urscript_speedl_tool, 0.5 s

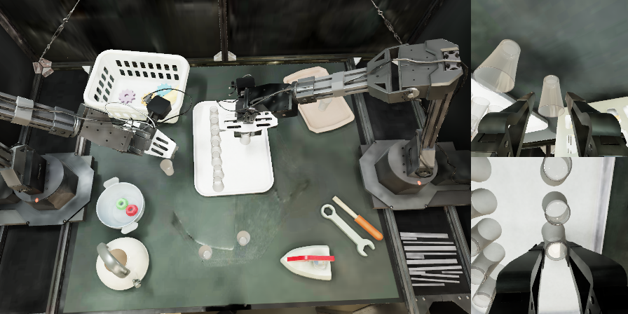R 33 793 427, -3 99 17, 100 1 9, 25. L -204 803 399, 21 89 39, -89 1 46, 51. Camera 842, 0 91 41, 100 0 0

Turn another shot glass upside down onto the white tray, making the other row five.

speedl(in_tool([-0.001, 0.001, 0.002, -0.01, 0.00, 0.00]), a=5) # right
rq_move(61) # right
speedl(in_tool([-0.001, 0.000, -0.001, -0.01, 0.00, 0.00]), a=5) # left
rq_move(117) # left
